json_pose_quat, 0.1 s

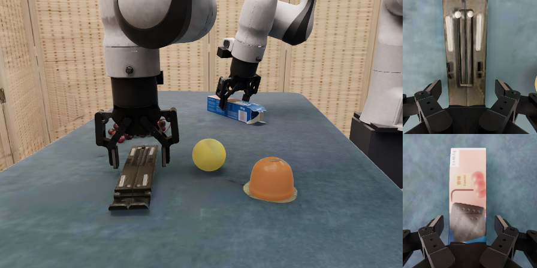R 427 -316 35, 20 -28 -94, -80 -60 0, 75. L 601 132 22, 0 0 -100, -99 -15 1, 78. Camera 447 668 241, 8 -95 -29, -100 -8 -1
{"right": {"position": [0.427, -0.316, 0.035], "rotation": [0.079, 0.881, -0.439, 0.156], "gripper": 0.075}, "left": {"position": [0.601, 0.132, 0.022], "rotation": [0.003, 0.757, -0.653, 0.000], "gripper": 0.078}}

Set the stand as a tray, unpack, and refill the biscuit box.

{"right": {"position": [0.431, -0.319, 0.030], "rotation": [0.078, 0.881, -0.440, 0.158]}, "left": {"position": [0.603, 0.132, 0.016], "rotation": [0.002, 0.757, -0.653, 0.002]}}
